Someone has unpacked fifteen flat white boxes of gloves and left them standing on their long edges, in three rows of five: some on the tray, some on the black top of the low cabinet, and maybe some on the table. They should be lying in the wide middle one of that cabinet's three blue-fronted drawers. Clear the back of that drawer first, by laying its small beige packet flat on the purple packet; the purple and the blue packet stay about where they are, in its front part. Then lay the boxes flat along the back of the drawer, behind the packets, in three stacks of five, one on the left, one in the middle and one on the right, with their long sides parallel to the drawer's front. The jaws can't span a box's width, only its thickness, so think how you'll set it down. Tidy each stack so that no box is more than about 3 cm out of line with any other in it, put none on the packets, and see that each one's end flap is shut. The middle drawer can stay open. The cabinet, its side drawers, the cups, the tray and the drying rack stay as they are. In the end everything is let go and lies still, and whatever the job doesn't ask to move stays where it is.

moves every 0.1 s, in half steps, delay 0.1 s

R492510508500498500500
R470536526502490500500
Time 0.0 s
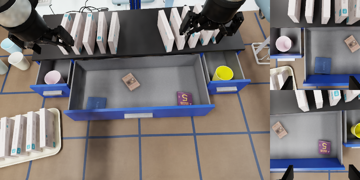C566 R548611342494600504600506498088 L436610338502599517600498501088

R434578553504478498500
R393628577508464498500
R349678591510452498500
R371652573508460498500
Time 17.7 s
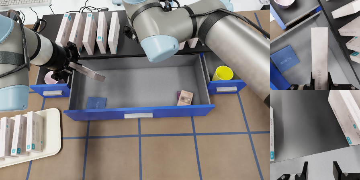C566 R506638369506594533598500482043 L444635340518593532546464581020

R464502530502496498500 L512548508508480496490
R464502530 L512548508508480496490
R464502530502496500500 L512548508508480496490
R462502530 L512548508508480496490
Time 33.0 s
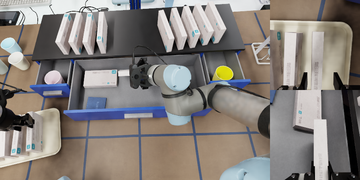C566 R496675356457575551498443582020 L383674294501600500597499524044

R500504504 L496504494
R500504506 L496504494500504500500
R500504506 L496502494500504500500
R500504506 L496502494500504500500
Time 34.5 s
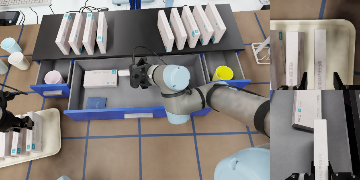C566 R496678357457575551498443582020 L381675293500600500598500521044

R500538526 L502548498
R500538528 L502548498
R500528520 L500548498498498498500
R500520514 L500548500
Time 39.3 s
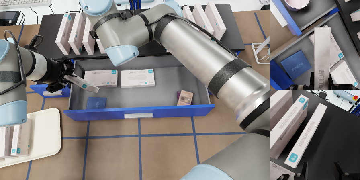C566 R471637383493587550589483542045 L437646334518594531548465580021

R484500520496534514500 L534524528508478494490
R484500520496534514500 L534524528508478496490
R482500520498536514500 L534524528508478496490
R482500520498536514500 L534524528508480496490
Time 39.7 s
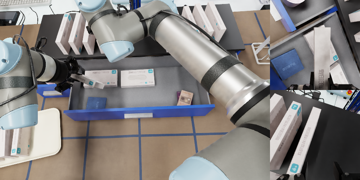C566 R470637385495587549595489529045 L441649337517592535540461583021

R482500518498536512500 L532524528508480496490
R482500518500532512500 L530526530508480496490
R484502520500528510500 L526530530508478496490
R484502520500524508500 L524532530508478496490
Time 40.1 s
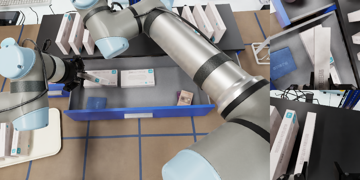C566 R467637388497587549599494515045 L445652341515590540533457584021

R482502520500520508500 L522534532508478496490
R482500520500520508500 L522534532508478498490
R482500518500518508500 L520532530508480498490
R484500518500514506500 L514534530508480498490
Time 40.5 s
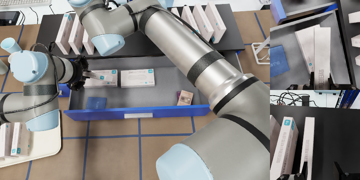C566 R465637390499587550600498506045 L447655344513589544525454585021

R484500518500510504500 L510536530510480498490
R484500518 L506536528510480498490
R484500518 L504536528508480498490
R484500516 L502534526508482498490
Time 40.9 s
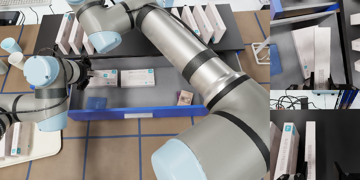C566 R464637393499587550600500501045 L449659348509587549517451585021

R486500514 L502532524506482498490
R488500514 L500530522506484498490
R490502510 L500526518506486498490
R490502510 L500522516504488500490
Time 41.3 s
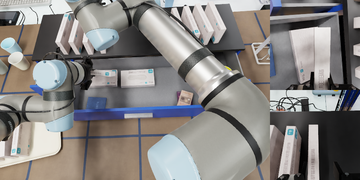C566 R462637395499587550600500501045 L449663350506585552511448585021

R492502508 L500520514504490500490
R492500508 L500520514504490500490
R492500508 L500518514504492500490
R492500506 L500518512504492500490
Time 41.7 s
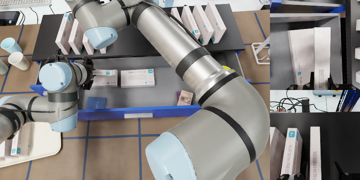C566 R461637396499587550600500501045 L449666352504584554507446584021

R494500506 L500516512504492500490
R494500504 L500514510502492500490
R494500504 L500512510502494500490
R494502504 L500512508502494498490
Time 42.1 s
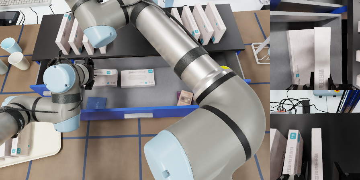C566 R460637397499587550600500501045 L449667353502584555504445583021

R496502502 L500510508
R496502502 L500508508502496498490
R496500502 L498508508502496500490
R496500502 L498508506
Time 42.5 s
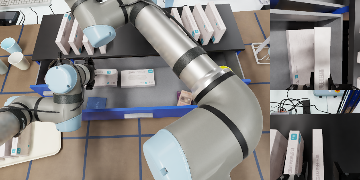C566 R460637398499587550600500501045 L449669354502583556502444583021

R496500502 L498508506502496500490
L500508506
R496500502 L500508506502496500490
L500510506
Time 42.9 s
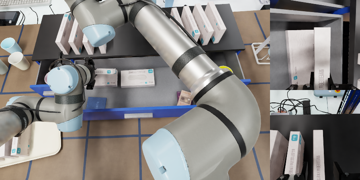C566 R459637398499587550600500501045 L449669355501583556501444583021

R496500502 L500510506502496500490
L500510506
R496502502 L500508506502494500490
L500506506
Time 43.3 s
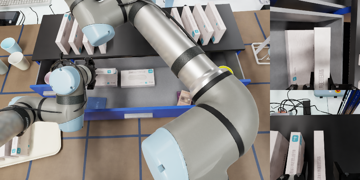C566 R459637399499587550600500501045 L449670355500582557500443582021

L500504504
L500504504
hold
hold
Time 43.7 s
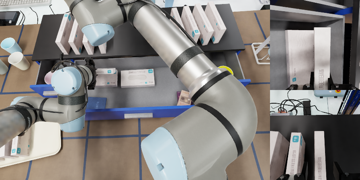C566 R459637399499587550600500501045 L449671356499582557499443582021

hold
hold
hold
hold
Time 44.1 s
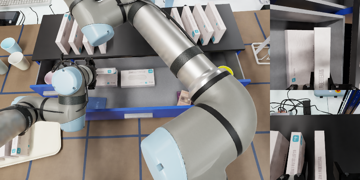C566 R458637399499587550600500501045 L449671356499582558498442582021

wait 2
R502510500 L500510504
R502522500 L500520510
R502534500 L500528518
R502542502 L500536522
R502546502 L500538524
R500548502 L500540524
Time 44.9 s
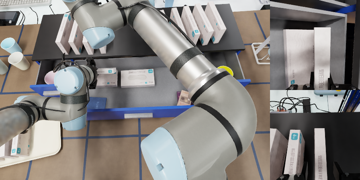C566 R458641399499587550600500501045 L449674358499582558499442582021

R500550502 L500530518
R500550502 L500522514
R502536502500500500465 L500512508500500500534
R502524500500500500465 L498506504500500500534
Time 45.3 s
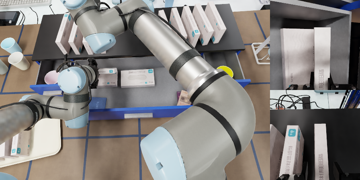C566 R458646399499587550600500501045 L449678360499582557499442582021

R502512500500500500465 L498502502500500500534
R502504500 L498502500500500500534
R502500500500500500476 L498514500500500500526
R502498502500500500489 L498526500500500500509
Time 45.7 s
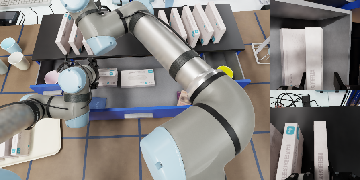C566 R458648399499587550600500501022 L449678361499582558499442582050

R502496502500500498489 L500536498
R502496500500500498489 L500542496
R502488500 L500544490
R500480502 L500544486
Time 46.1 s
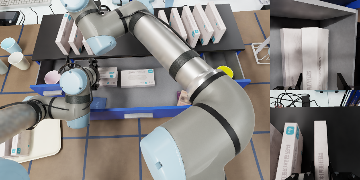C566 R459648399500587550600500501021 L449682361499582558499442582055

R500480500 L500536486
R498482500 L500526476
R500484500 L502514466
R500486500 L502506458
